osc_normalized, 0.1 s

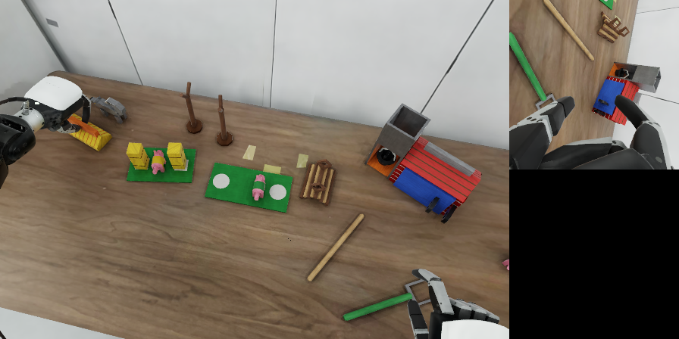R 328 -260 173, 73 19 -65, 64 14 76, 45, tips -10 122 180, -8 188 174, -12 129 110, -34 125 105, -51 127 109. L 582 477 38, 0 -1 -100, 95 -32 0, 11, tips 50 140 168, 46 173 161, 41 132 105, 62 129 97, 78 128 96. Camera 169 -42 764, 46 10 -88, 22 -98 0

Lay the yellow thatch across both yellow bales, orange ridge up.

[0.000, 0.000, 0.000, 0.000, 0.000, 0.000, 0.01, 0.000, 0.000, 0.000, 0.000, 0.000, 0.000, 0.000, 0.000, 0.000, 0.000, 0.000, 0.000, 0.000, 0.000, 0.000, -0.001, -0.002, 0.059, -0.002, 0.000, -0.008, 1.00, 0.000, 0.000, 0.000, 0.000, 0.000, 0.000, 0.000, 0.000, 0.000, 0.000, 0.000, 0.000, 0.000, 0.000, 0.000]
